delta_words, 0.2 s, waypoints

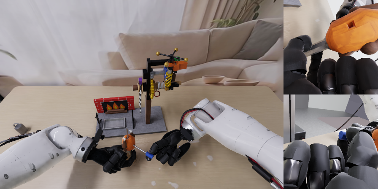R 19 482 196, -92 -34 -21, 20 -84 51, 9, tips -2 -141 197, 13 -155 195, -4 -123 119, -5 -129 104, 21 -117 97. L -42 554 239, 65 49 58, 69 -7 -72, 8, tips -7 148 199, 9 157 185, -4 127 108, 4 136 94, 15 128 80. Camera 622, -1 72 70, 100 1 0

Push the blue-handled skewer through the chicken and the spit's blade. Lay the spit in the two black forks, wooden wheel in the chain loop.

R left 6 away 3 tipaway 0 close 9t500500500i500500500r500500500l500500500 L left 3 down 3 near 1 tipleft 1 close 8t500500500i500500500
